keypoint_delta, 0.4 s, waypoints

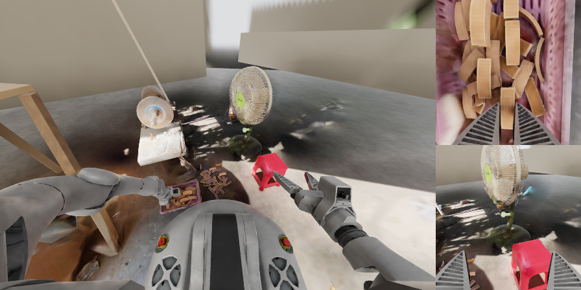R 301 424 294, 2 38 93, 100 1 -3, 119. L -354 922 401, -9 97 21, 24 22 -95, 19. Base. Camera 979, 0 67 75, 100 0 0

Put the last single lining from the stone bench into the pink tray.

R500500500 L502504500504503486498497512 B500500500
